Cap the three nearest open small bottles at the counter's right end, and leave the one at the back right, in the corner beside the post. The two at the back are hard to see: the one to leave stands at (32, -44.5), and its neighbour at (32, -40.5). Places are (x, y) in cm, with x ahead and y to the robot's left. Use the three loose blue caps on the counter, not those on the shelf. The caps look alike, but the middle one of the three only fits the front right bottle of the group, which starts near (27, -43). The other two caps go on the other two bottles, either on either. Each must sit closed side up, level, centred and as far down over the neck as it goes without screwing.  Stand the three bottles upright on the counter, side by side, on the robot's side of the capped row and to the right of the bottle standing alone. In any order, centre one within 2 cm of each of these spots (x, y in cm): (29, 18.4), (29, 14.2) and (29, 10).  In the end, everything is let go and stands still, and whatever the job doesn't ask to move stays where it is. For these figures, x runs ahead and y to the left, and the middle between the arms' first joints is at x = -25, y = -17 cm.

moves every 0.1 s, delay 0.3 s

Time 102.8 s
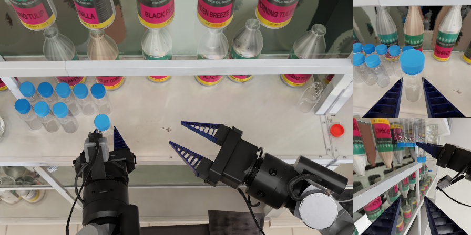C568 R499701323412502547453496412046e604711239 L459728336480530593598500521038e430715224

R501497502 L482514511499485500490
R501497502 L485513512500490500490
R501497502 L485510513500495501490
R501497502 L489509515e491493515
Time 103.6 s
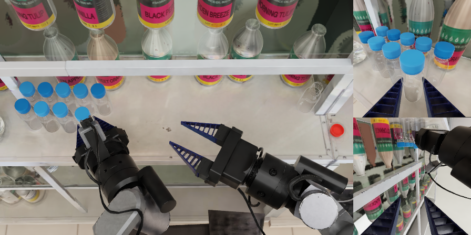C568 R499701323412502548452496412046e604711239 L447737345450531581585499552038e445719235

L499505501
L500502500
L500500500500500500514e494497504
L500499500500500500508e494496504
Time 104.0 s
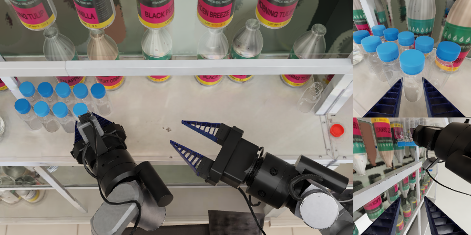C568 R500701323412502548452496412046e604711239 L446740347451531581586500552038e444718237

L504498495500500501507
L508498490
L512498483
L515497478
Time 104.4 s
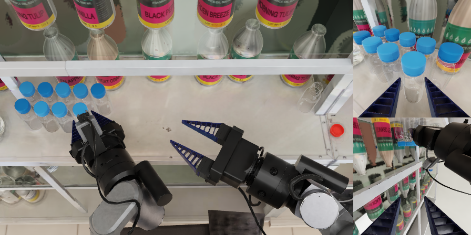C568 R500701324412502548452496412046e604711239 L446739347450530581585499552046e443717237

L518495475
L517493475
L516492477
L515492479e500502494
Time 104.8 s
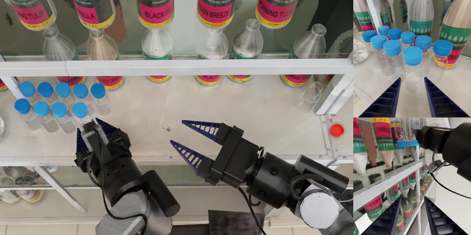C568 R500701324412501548452496412046e604711239 L451736340450530581585500552046e444719234

L512494484e499501497
L508495489
L504498494
L502501497
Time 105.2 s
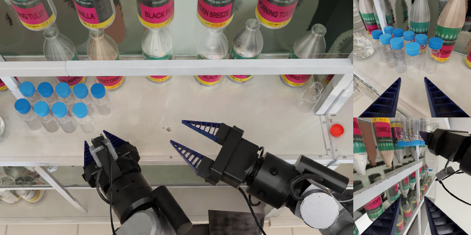C568 R500701324412501548452496412046e604711239 L456732332450530581585499552046e445720231

L502503498
L502503498
L501502498
L500502498
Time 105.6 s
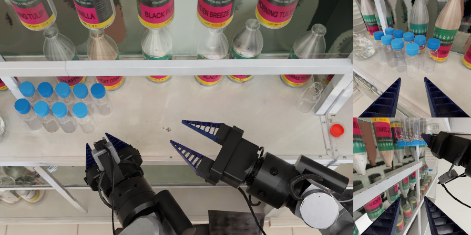C568 R500701324412501548452496412046e604711239 L456731331450530581585499552046e445720231

L500502499
hold
hold
hold
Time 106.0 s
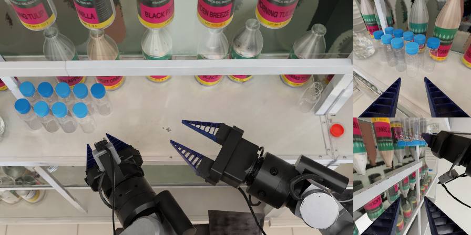C568 R500701324412501548452496412046e604711239 L456732330451530581585499552046e445720231

hold
hold
hold
hold
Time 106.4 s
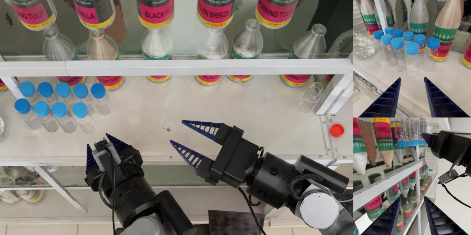C568 R500701324412501548452496412046e604711239 L456732330451530581585499552046e445720231

hold
hold
hold
hold
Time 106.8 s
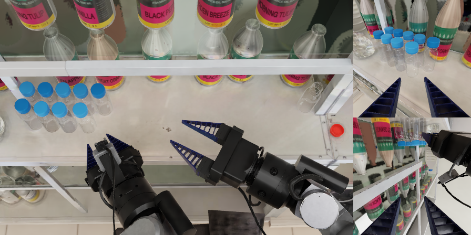C568 R500701324412501548452496412046e604711239 L457732330451530581585500552046e445720231

done
